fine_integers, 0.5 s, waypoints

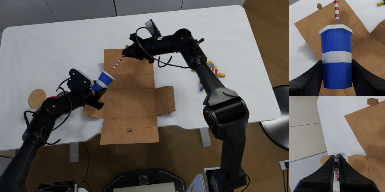R 461 19 182, 20 85 -49, -18 -46 -87, 6. L 345 129 148, 58 -48 -66, -67 -74 -4, 40. Camera 31 -22 854, 36 -2 -93, -7 -100 -1
46141,1903,18212,-20597,3156,-949,572,34493,12866,14788,24612,-9673,11447,4007

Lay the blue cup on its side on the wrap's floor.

45792,2348,17683,-20629,3156,-993,0,34574,12839,14889,24628,-9773,11453,0
